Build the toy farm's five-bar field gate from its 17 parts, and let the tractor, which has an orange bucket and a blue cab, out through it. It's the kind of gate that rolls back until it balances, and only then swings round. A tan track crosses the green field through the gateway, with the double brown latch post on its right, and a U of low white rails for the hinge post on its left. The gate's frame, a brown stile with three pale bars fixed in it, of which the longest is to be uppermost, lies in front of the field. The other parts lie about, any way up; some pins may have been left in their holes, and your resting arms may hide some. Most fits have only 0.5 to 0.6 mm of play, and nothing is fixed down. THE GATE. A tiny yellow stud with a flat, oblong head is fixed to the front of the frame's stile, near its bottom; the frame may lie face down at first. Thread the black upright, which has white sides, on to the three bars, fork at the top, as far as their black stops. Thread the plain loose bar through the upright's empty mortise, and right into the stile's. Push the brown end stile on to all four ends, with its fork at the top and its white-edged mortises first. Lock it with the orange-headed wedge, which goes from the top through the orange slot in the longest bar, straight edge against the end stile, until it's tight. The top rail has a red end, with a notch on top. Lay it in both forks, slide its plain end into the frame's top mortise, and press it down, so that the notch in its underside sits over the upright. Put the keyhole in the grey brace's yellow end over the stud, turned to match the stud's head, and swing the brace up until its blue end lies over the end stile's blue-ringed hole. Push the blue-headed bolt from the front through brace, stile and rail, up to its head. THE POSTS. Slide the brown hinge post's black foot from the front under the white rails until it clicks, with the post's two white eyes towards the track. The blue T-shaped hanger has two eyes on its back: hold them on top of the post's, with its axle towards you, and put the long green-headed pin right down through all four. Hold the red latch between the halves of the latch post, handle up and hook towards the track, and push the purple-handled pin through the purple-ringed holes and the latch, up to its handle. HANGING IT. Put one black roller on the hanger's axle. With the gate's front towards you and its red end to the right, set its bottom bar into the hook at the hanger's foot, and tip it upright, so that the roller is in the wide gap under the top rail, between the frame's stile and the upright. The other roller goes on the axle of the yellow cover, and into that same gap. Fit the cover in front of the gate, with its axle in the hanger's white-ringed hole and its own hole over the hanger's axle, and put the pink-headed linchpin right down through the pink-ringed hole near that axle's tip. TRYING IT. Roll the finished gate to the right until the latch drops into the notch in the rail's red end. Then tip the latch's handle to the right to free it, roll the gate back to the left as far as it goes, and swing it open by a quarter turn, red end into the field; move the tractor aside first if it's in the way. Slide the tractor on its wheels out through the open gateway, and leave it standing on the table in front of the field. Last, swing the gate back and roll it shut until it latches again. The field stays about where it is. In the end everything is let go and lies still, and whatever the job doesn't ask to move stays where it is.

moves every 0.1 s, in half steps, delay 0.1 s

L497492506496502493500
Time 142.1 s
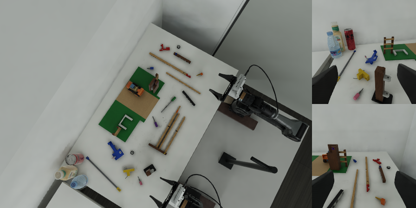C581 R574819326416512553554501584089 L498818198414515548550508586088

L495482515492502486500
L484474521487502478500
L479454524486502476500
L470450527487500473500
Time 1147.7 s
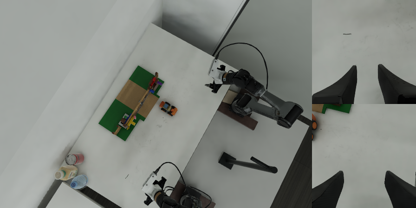C581 R569824330457587523536493593059 L491827201463589527560500580030

R491522489487502498500
R489522490488502500500
R490520492488502500500
R492514495493502500500
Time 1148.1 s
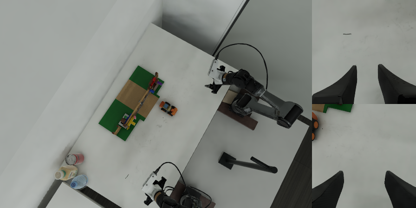C581 R569826329457588520536496593059 L491827201463589527560500580030

R495506499
R497502502
hold
hold
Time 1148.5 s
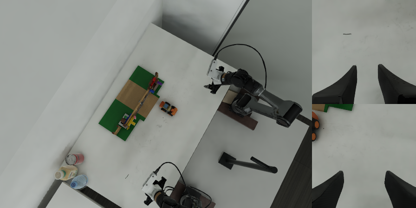C581 R568827329457588519537498593059 L491827201463589527560500580030

hold
hold
hold
hold
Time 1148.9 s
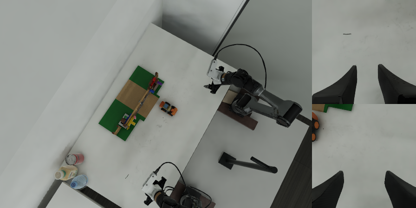C581 R568827329457588519537498593059 L491827201463589527560500580030

hold
hold
hold
hold
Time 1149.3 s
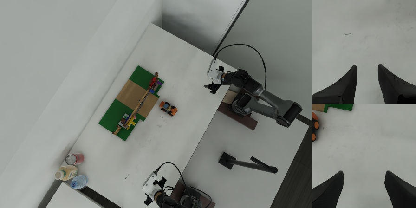C581 R568827329457588519537498593059 L491827201463589527560500580030

hold
hold
hold
hold
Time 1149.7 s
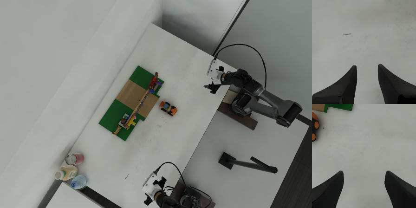C581 R568827329457588519537498593059 L491827201463589527560500580030

done
